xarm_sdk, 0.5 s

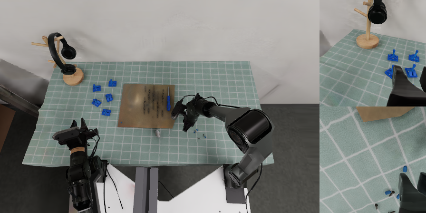R 234 -121 49, -1 -1 -100, 90 -43 -1, 15. L 169 355 206, 90 31 -31, 32 -95 -2, 26. Camera -39 16 910, 38 1 -92, 3 -100 0
right.set_servo_cartesian([234.5, -121.1, 49.0, -179.4, 0.7, 64.3])
right.set_gripper_position(126)
left.set_servo_cartesian([169.4, 355.3, 206.3, -176.6, -72.2, 15.7])
left.set_gripper_position(224)

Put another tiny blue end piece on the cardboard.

right.set_servo_cartesian([234.4, -131.1, 43.2, -179.9, 0.5, 65.3])
right.set_gripper_position(127)
left.set_servo_cartesian([169.3, 355.3, 206.0, -176.9, -72.1, 15.9])
left.set_gripper_position(223)
